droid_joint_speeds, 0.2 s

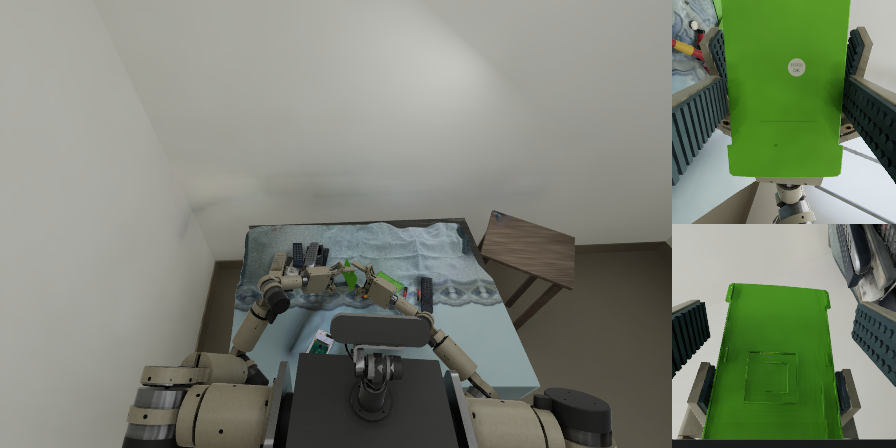R joints 137 -106 49 64 56 -15 -109, 525 33 183, 58 82 -1, -33 22 -92, 75. L joints -119 -106 128 -108 -22 71 -82, 493 35 197, 40 -81 -43, 36 -29 89, 62. Camera -123 67 1183, 66 2 -75, 5 -100 2

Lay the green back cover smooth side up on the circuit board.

[0.02, 0.15, -0.08, 0.03, 0.27, 0.04, -0.13, 0.01, 0.00, 0.01, 0.01, 0.00, 0.00, -0.01, -0.01, 0.24]
